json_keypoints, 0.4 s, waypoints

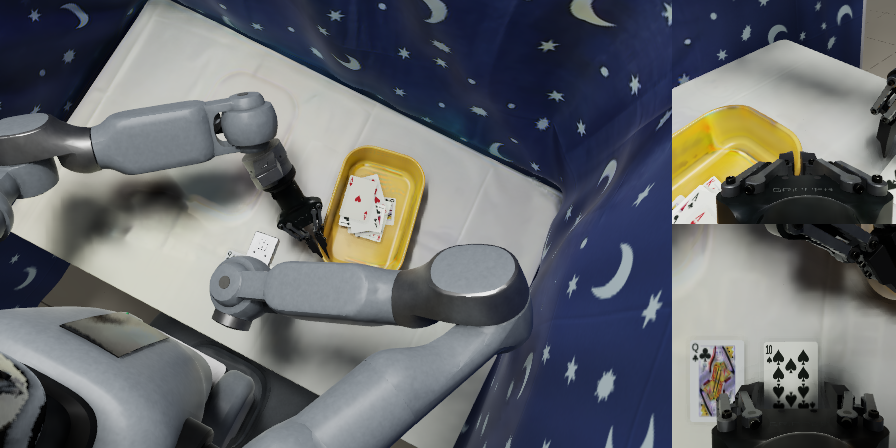R 224 -58 13, 9 1 -100, 12 -99 0, 67. L 326 -131 60, -40 -72 -57, -80 58 -16, 7. Camera 192 -219 1152, 18 9 -98, 45 -89 0
{"right": {"points": [213.9, -59.2, 132.2, 219.2, -14.6, 12.7, 229.7, -101.0, 12.7]}, "left": {"points": [374.1, -45.2, 127.6, 314.8, -123.6, 57.5, 336.5, -139.3, 61.8]}}

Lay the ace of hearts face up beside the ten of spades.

{"right": {"points": [214.1, -59.8, 155.0, 218.6, -13.3, 35.4, 229.8, -103.6, 35.4]}, "left": {"points": [374.2, -45.4, 127.8, 317.6, -125.7, 58.1, 333.7, -137.2, 61.2]}}
